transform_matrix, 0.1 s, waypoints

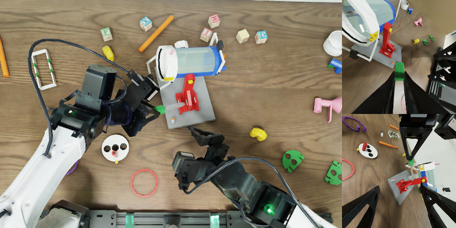R 193 -33 168, 69 58 -44, 67 -27 69, 81. L 270 53 174, 25 -72 -65, -76 -56 33, 17. Camera 40 33 856, 32 -3 -95, 0 -100 4
right matrix: -0.274 0.674 0.686 0.193 0.770 -0.273 0.576 -0.033 0.576 0.686 -0.445 0.168; gripper: 0.081
left matrix: 0.595 -0.765 0.248 0.270 -0.415 -0.556 -0.720 0.053 0.688 0.325 -0.648 0.174; gripper: 0.017

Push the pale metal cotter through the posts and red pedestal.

right matrix: -0.115 0.672 0.732 0.229 0.881 -0.272 0.388 -0.079 0.460 0.689 -0.560 0.172; gripper: 0.086
left matrix: 0.297 -0.930 0.216 0.286 -0.329 -0.312 -0.891 0.082 0.896 0.193 -0.399 0.131; gripper: 0.000
